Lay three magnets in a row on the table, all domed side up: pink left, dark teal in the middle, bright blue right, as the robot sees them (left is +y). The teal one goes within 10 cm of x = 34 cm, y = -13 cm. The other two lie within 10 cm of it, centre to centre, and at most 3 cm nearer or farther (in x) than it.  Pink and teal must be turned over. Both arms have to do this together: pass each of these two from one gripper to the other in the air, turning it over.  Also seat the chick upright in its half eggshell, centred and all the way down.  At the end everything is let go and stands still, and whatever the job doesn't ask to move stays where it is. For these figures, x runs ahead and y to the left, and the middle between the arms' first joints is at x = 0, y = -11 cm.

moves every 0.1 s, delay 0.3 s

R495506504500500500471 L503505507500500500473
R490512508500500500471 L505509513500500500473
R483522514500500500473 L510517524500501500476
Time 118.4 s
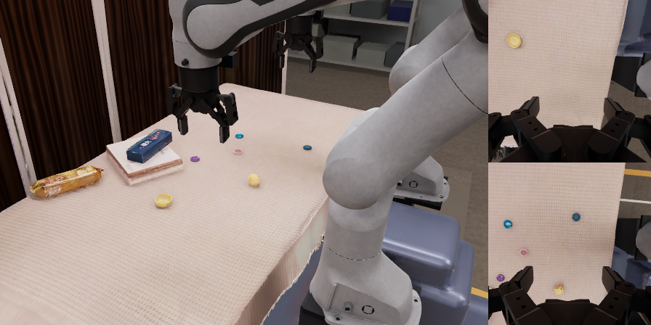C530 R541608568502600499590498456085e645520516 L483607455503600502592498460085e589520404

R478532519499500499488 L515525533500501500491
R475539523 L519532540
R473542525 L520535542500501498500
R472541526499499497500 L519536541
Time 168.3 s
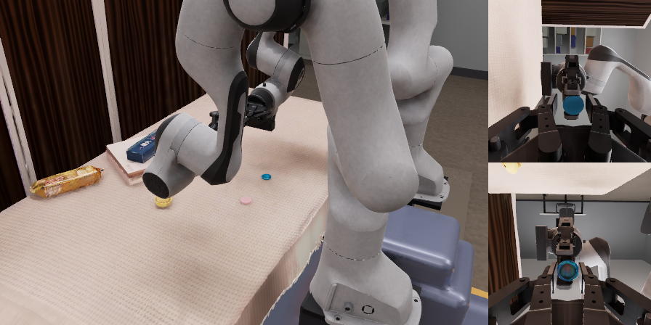C530 R497628520455500411589500455026e582524557 L496628520544499590499400499033e516524426

L503501498499500500473
L503501498
L503501498
L503501498
L503501499
R500499500500500500525 L503502499
R500499501500500501525 L503502499
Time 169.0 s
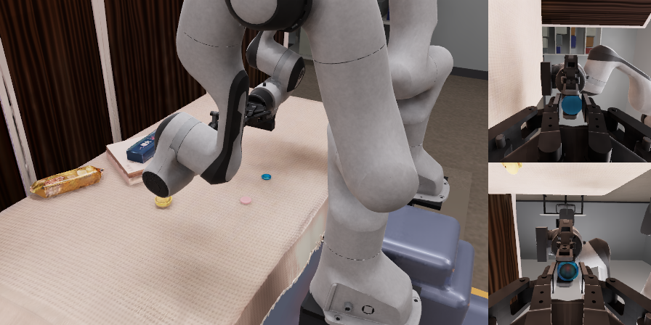C530 R497628520455501411589500455026e582523556 L496627520544499590500400500027e516524426

R499500501500500501525 L503502499
R499500501500500501518
R499500501500500501505 L498499501
L496498502
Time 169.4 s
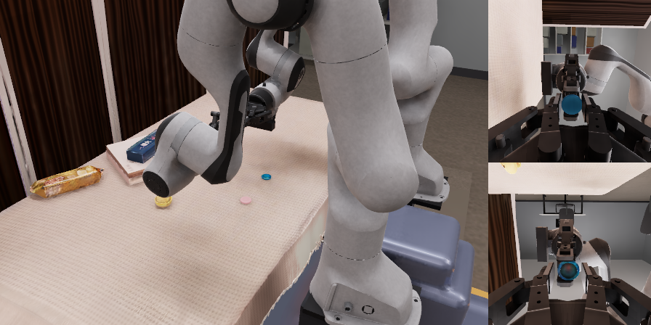C530 R497628520456500410590499456041e582523556 L497628519544500590499400500027e517524426

L496498502
L496498502
L496499502
L496499502
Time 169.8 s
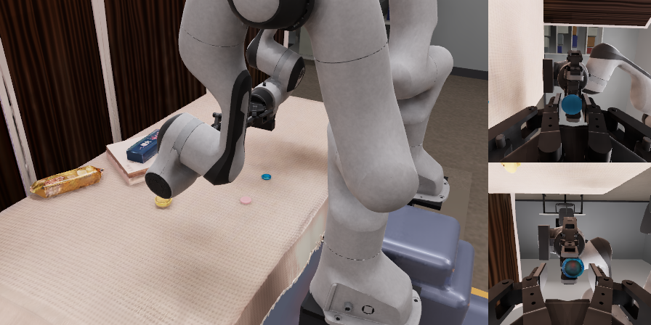C530 R497627520456500410590499456052e582523556 L498628519544500590499400501027e517524426

L497499502
L497500502
R504502508 L495501494
R508502515 L493503487499500500490
R515502527 L499514485492501504490
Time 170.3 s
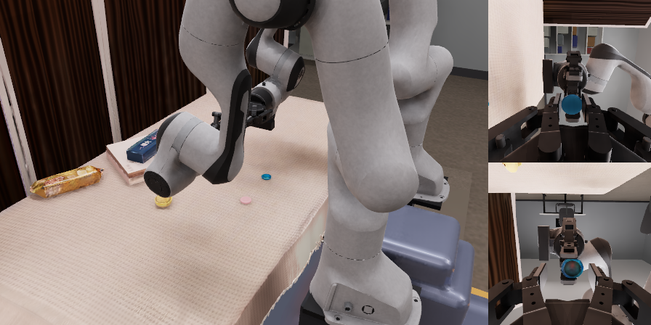C530 R497627520456500410590500456052e582523556 L497627519544500590500400501027e517523426

R520502535 L504524484486501507490
R523502541 L510527489480500509490
R523502542 L517525493477500510490
R523502541 L523521496474501511490
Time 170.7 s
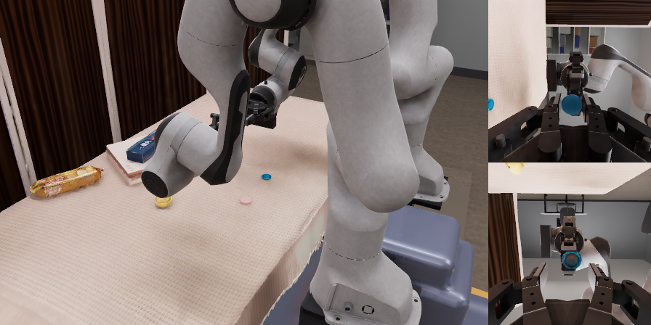C530 R499627525455500411589500455052e583523558 L496630517544504590502400504027e518523426

R522503540 L524518498473501511490
R522504539 L522515498473500511490
R521505539 L520514497474499511490
R520506539 L519515497475498511490
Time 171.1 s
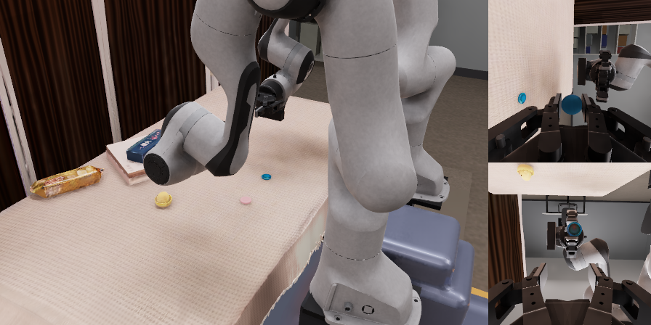C530 R506626538454500411589501454052e586524561 L497639517543527586513404524027e525520428

R519506539498498498500 L518516496475497511490
R516507533498498498500 L518516495475497511490
R513507526498497498500 L518517495475497511490
R507507515498497498500 L517517494475498511490
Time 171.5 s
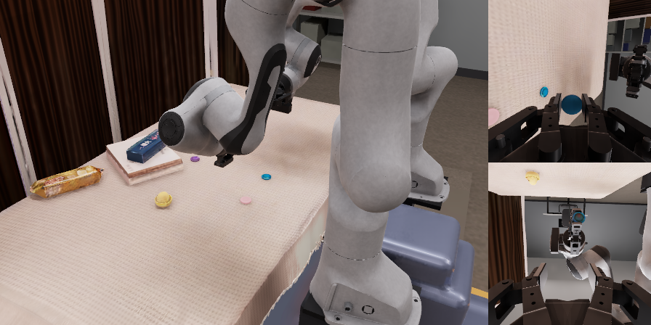C530 R512626550454501411589502454052e588524565 L501643518538554575526416547027e538516432

R503507506498497498500 L517518493475499510490
R501507501499497498500 L515519492475499510490
R501507498499497498500 L515520492475498510490
R501506498499497498500 L514521493475498511490
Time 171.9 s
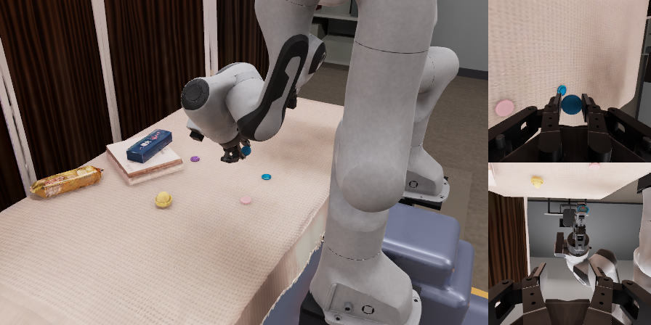C530 R516626559453500412588502453052e589525568 L504648519529575560535433566027e547514435

R501506498499497499500 L515523493475498511490
R500506499499497499500 L515526495476498510490
R499505499 L515530496477498509490
R498503499 L514536497477497508490
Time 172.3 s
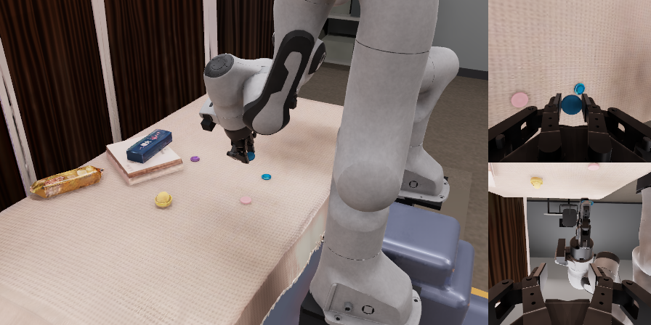C530 R516626559453501411589501454052e589526568 L507652519518590539542457580027e551514437

R498501499 L514542498477497508490
L513548498481497506490e444519527
L512553501484497504490e443523534
L509551502489497500490e448524534
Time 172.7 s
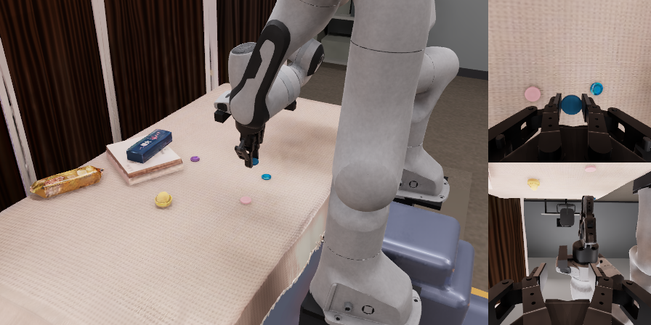C530 R516628559455500411589500455052e588527570 L510656518505599516547484587027e548515439

L507548501493497497490
L503539499495497496490
L499531499497497497490
L498524499498497498490
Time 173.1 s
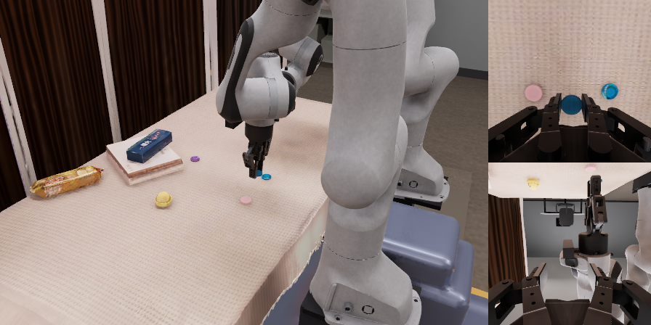C530 R516628559456500410590500456052e588527570 L513666518497600503547499588027e538519443

L500519499498498498490
L501516499498498498490
L501513499498498499490
L501512499498498499490
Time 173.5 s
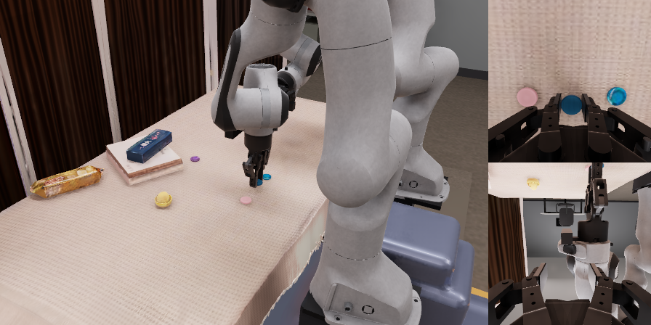C530 R516628559456500410590500456052e588527570 L513673518499600501546499589027e532522448

L501512498498498499490
L501512498498498498521
L501511498498498498521
L501509499499499499521
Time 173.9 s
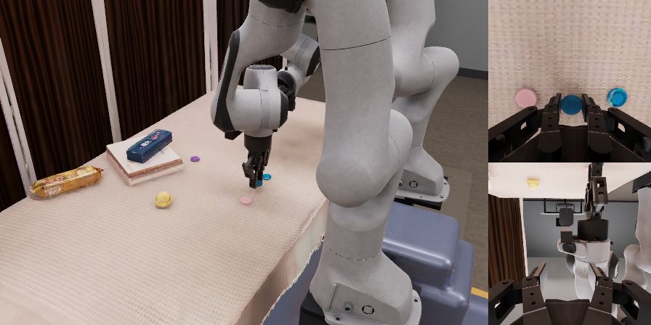C530 R516628559456500410590500456052e588527570 L513673519499600501546500589027e531523449

L500506500499499499513
hold
hold
R501501499 L500497500
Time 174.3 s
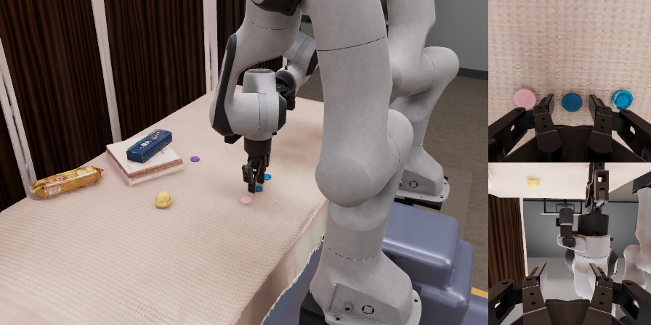C530 R516627559456500410590500456052e588527570 L513676518500600500545500590047e529524450

L500496499
L500497499
L500497499
L500497499
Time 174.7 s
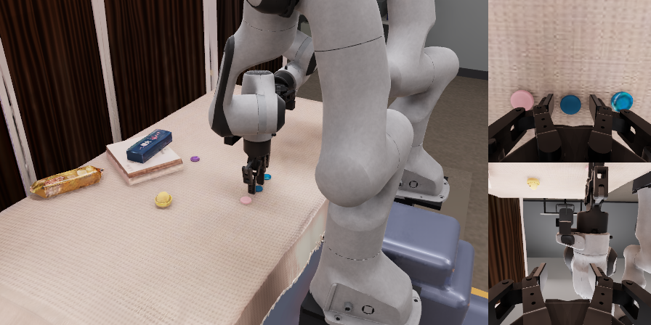C530 R516627559456500410590500456052e588527570 L513677519501600500544500590048e528525451

L500492498
L500487499
L500474498
L500462498
L498452496
L497450493
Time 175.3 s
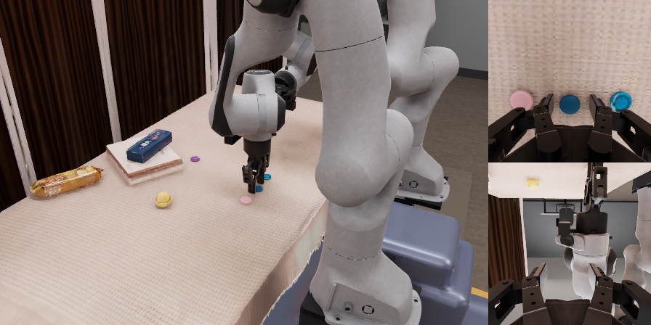C530 R516627558456500410590500456052e588527570 L513676519501600500544500590048e529524450

L497455490
L498463488
L499472486
L500479486
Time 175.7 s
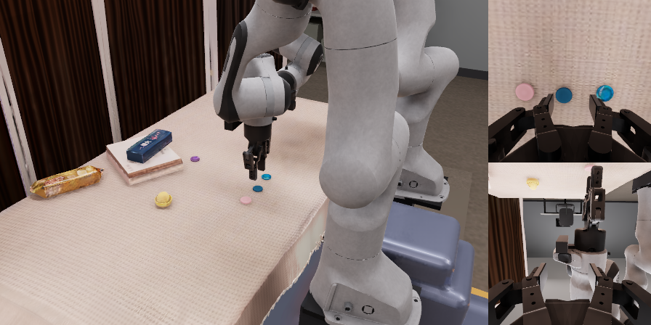C530 R516627558456500410590500456052e588527570 L513665522502600500543499590048e536520445

L500484485
L501487486
L501488487
L501489487
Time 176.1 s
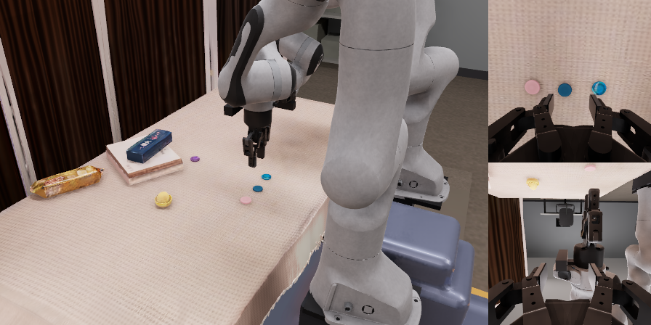C530 R516627558456500410590500456052e588527570 L513656522500600500544500590048e544516441

L501488487
L501489488
L501492488
L501494488
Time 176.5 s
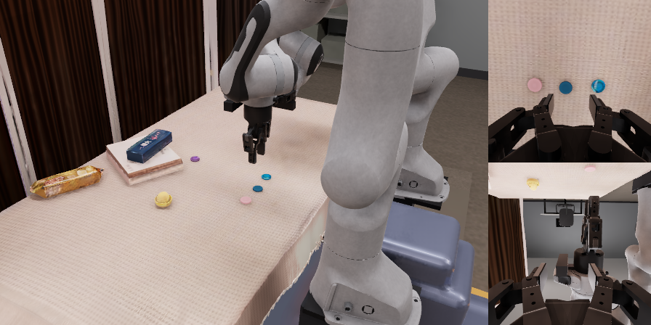C530 R516628558456500410590500456052e588527570 L513653521501600500543500590048e547516439

L501497488
L501498488
L501499489
L501499489
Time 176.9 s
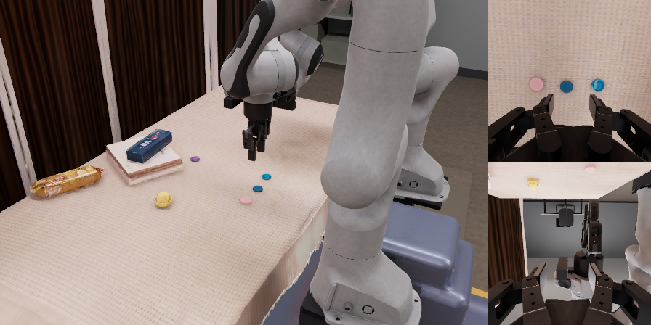C530 R516628558456500410590500456052e588527570 L513652521500600500543500590048e549515438

L501498489
L500498492
L500498495
L500498499
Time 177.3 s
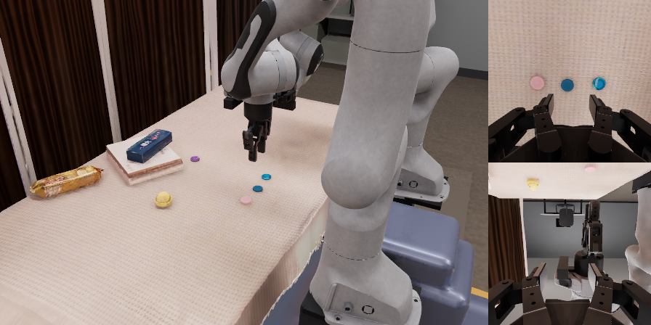C530 R516628558456500410590500456052e588527570 L513652520501600500544500590048e550515438

hold
L500501502
L500502502
L500502502
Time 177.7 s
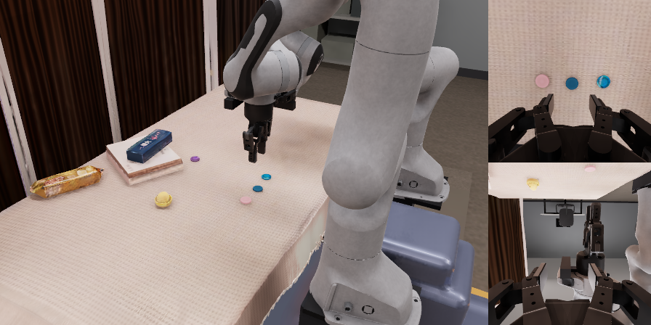C530 R516628558456500410590500456052e588527570 L513651518500600499544501590048e553514437

L500502502
L500502502
L500502502
L500502502
L500502502
L500502502
L500502502
L500502502
L500502502
L500501502
L500501502
L499500503
L499500503
L499499503
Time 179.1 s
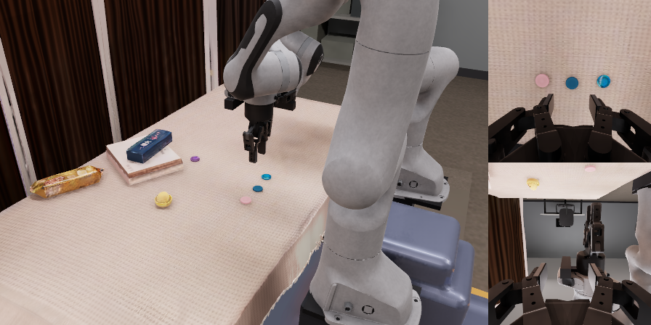C530 R516628558456500410590500456052e588527570 L513651518500600499544501590048e553514437

L499499502
hold
hold
hold
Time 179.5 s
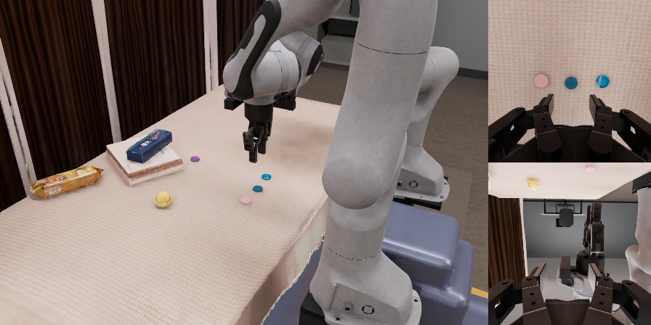C530 R516628558456500410590500456052e588527570 L513651518501600499544500590048e552514437

hold
hold
hold
hold
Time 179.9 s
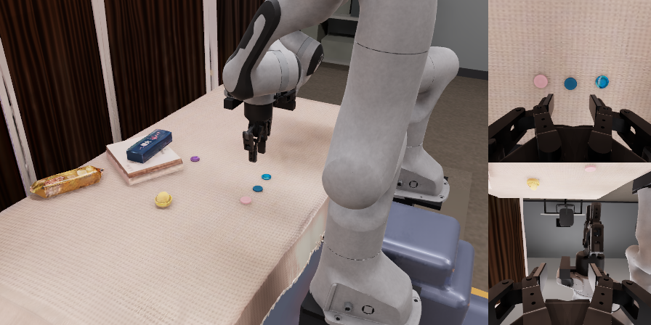C530 R516627558456500410590500456052e588527570 L513651518501600500544500590048e552514437

hold
hold
hold
hold
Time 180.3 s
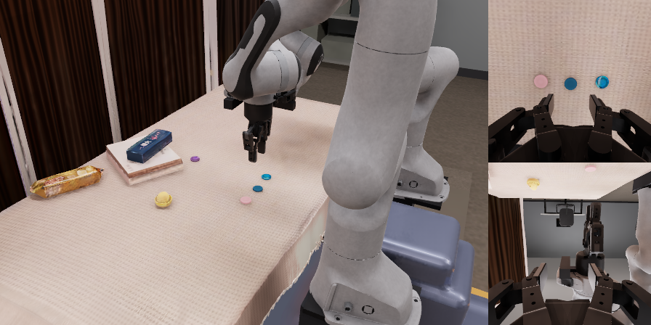C530 R516627558456500410590500456052e588527570 L513651518501600500544500590048e552514437

hold
hold
hold
hold
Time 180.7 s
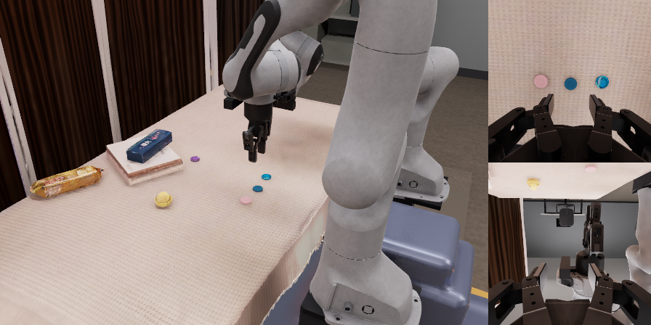C530 R516627558456500410590500456052e588527570 L513651518501600500544500590048e552514437

done
